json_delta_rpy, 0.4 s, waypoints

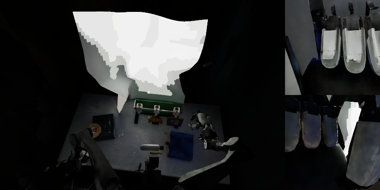R 428 -311 167, 41 80 -45, -91 38 -15, 22, tips 44 96 68, 47 48 74, 26 76 7, 41 75 -7, 54 72 -21. L 323 428 94, 96 28 3, 2 6 -100, 33, tips 46 -99 68, 45 -40 71, 25 -71 7, 30 -78 -17, 51 -69 -22. Camera -93 22 1288, 56 0 -83, -2 -100 -2

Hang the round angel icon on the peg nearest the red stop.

{"right": {"position": {"x": 0.1, "y": 0.0, "z": -0.1}, "rotation": {"roll": 0.0, "pitch": 0.0, "yaw": -0.1}, "grip": 0.30, "thumb": {"thumb_x": 0.0, "thumb_y": -0.7, "thumb_z": -0.2}, "index": {"index_x": 0.0, "index_y": 0.8, "index_z": -0.3}, "ring": {"ring_x": 0.0, "ring_y": 0.0, "ring_z": -0.1}, "little": {"little_x": 0.0, "little_y": 0.0, "little_z": 0.1}}, "left": {"position": {"x": 0.1, "y": 9.7, "z": -15.8}, "rotation": {"roll": -2.9, "pitch": 0.7, "yaw": 2.4}, "grip": 0.32, "thumb": {"thumb_x": 0.0, "thumb_y": -0.1, "thumb_z": 0.0}, "ring": {"ring_x": -0.1, "ring_y": 0.1, "ring_z": -0.1}, "little": {"little_x": -0.1, "little_y": 0.0, "little_z": -0.1}}}
